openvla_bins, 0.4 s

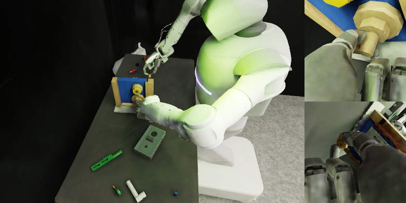R -17 -186 1225, -6 99 16, 96 9 -25, 14, tips -47 -79 195, -46 -101 195, -29 -73 101, -9 -76 96, 11 -84 87. L -90 9 1030, -32 -59 74, 15 74 66, 16, tips -42 84 192, -44 113 194, -23 80 98, -2 81 92, 15 86 84. Camera 826, 0 -70 -72

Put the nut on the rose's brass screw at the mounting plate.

118 139 117 111 127 128 0 128 128 128 128 128 128 128 128 128 128 128 128 128 128 128 128 128 128 128 128 128 0 128 128 128 128 128 128 128 128 128 128 128 128 128 128 128
